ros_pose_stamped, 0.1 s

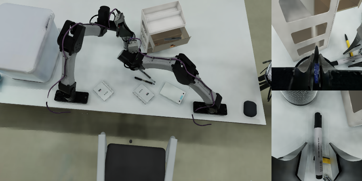R 297 55 28, 80 4 -60, 16 -97 16, 41. L 411 92 131, -10 -99 -9, -100 10 1, 8. Camera -301 20 1036, 35 1 -94, 8 -100 2
right_pose: {position: {x: 0.2974, y: 0.0552, z: 0.0278}, orientation: {x: 0.888, y: 0.109, z: 0.447, w: 0.034}}
right_gripper: {position: 0.0413}
left_pose: {position: {x: 0.4109, y: 0.0920, z: 0.1311}, orientation: {x: 0.500, y: -0.545, z: 0.449, w: 0.501}}
left_gripper: {position: 0.0084}

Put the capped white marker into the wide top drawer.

right_pose: {position: {x: 0.2993, y: 0.0528, z: 0.0157}, orientation: {x: 0.888, y: 0.113, z: 0.445, w: 0.030}}
right_gripper: {position: 0.0422}
left_gripper: {position: 0.0000}
